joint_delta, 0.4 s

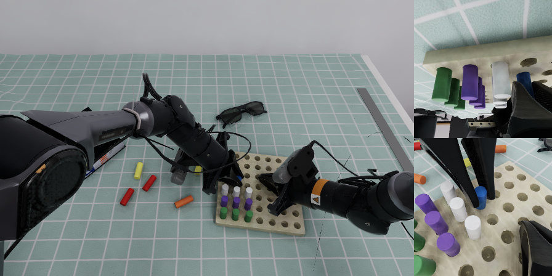R joints 16 109 -28 -37 -46 10, 331 -114 25, 58 60 -55, 71 -70 -1, 0. L joints -34 124 -85 -50 53 -74, 325 -45 38, -15 -63 -76, 97 -26 2, 12. Camera 25 32 554, 63 -2 -78, -2 -100 2

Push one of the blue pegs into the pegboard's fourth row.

R502498497492519509500 L516510505470515532488
